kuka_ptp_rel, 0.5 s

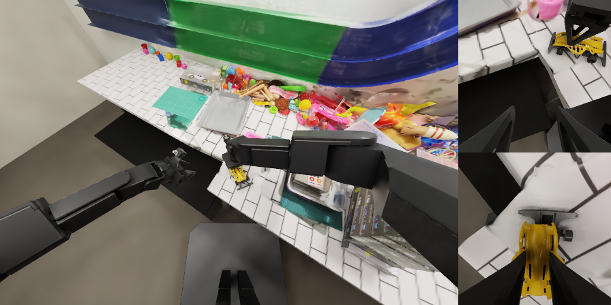R joints -50 9 95 -74 -76 -43 59, 497 8 49, -1 4 -100, 43 -90 -4, 27. L joints 10 -51 -50 100 40 -8 -24, 452 191 111, 46 -54 -70, -75 -66 1, 47. Torso joints 20. Base. Camera 222 28 645, 50 1 -87, 1 -100 0

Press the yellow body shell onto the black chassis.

R: PTP_REL {A1 1.51, A2 -0.54, A3 -0.15, A4 4.41, A5 0.14, A6 2.61, A7 -1.81}
R: GRIP(0.0)
L: GRIP(48.2)
SET_base({forward 0.0, left 0.0, turn_left -0.04})
